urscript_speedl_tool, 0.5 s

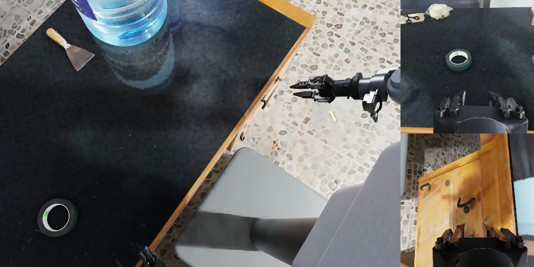R 303 903 399, -76 61 22, -52 -77 37, 35. L -164 706 -69, -59 70 42, 58 0 82, 45. Camera 1247, 0 96 27, 100 0 0

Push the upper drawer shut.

speedl(in_tool([0.005, 0.006, -0.033, 0.00, 0.00, 0.01]), a=5) # right
rq_move(85) # right
speedl(in_tool([0.000, 0.000, 0.000, 0.00, 0.00, 0.00]), a=5) # left
rq_move(126) # left
